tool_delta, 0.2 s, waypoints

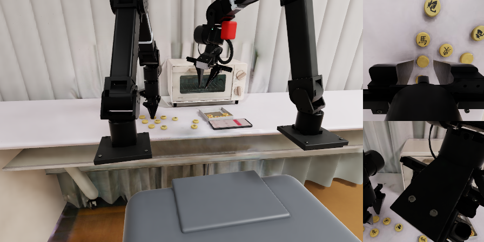R 81 191 772, -25 96 -15, 90 17 -39, 22. L -118 333 830, 0 100 -1, -1 -1 -100, 39. Camera 352, 0 40 92, 100 0 0

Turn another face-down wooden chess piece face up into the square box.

R500500500500501501501 L500498507502501499482
